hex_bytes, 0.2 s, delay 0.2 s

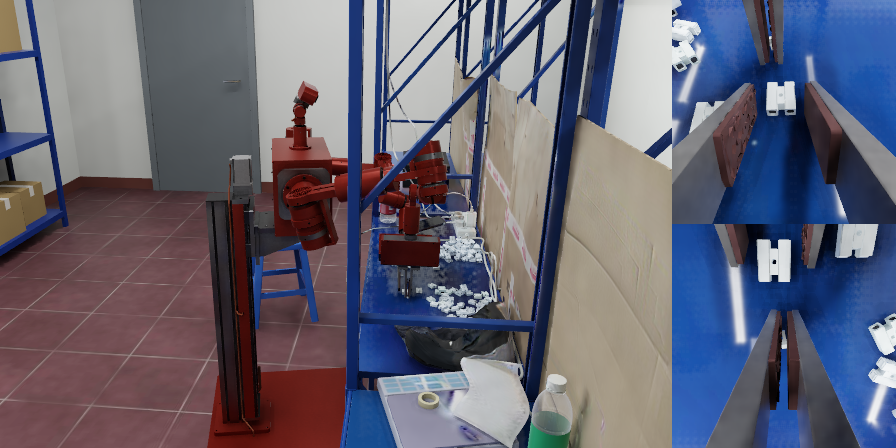R 207 783 1567, -1 100 1, 100 1 -8, 3. L 205 787 1617, -7 61 -79, -100 0 9, 28. Base. Camera 804, 0 34 94, 100 0 0

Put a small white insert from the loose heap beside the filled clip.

8237FA823800800800FFF8017F8807800800800B9B800800800
